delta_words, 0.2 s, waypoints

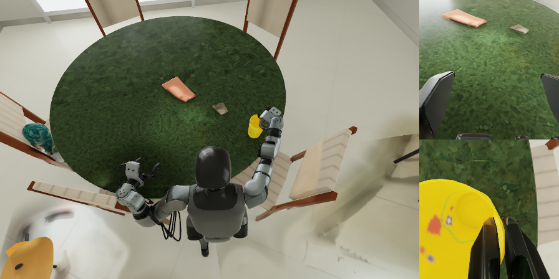R 270 917 572, 18 93 32, 70 10 -70, 4. L -279 809 332, 33 28 90, 94 -7 -32, 82. Camera 1029, -2 88 48, 100 2 0

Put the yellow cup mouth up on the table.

R right 2 down 1 near 1 tipnear 1 open 40 L right 0
